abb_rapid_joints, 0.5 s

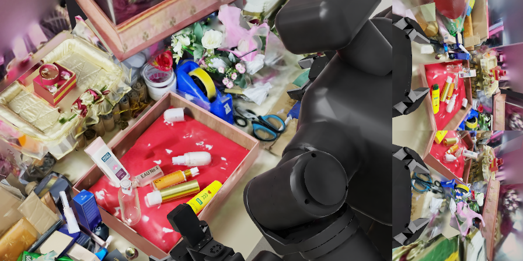R joints 53 -10 -25 -134 -9 24 28, 267 -345 157, 80 18 -57, 25 -97 4, 107. L joints 59 11 3 -142 5 29 -4, 246 223 141, 78 -15 -61, -18 -98 1, 107. Camera -119 631 1202, 37 -51 -78, -81 -58 0
T_ROB_R: MoveAbsJ [53.1,-9.8,-25.4,-133.6,-8.9,24.2,27.7], vmax, fine, tool0;
T_ROB_R: g_MoveTo 106.6;
T_ROB_L: MoveAbsJ [58.5,10.5,2.9,-141.9,5.4,28.8,-3.8], vmax, fine, tool0;
T_ROB_L: g_MoveTo 106.6;

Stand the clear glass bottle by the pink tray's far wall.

T_ROB_L: MoveAbsJ [46.0,14.7,-2.9,-135.7,8.6,30.3,2.0], vmax, fine, tool0;
T_ROB_L: g_MoveTo 84.7;
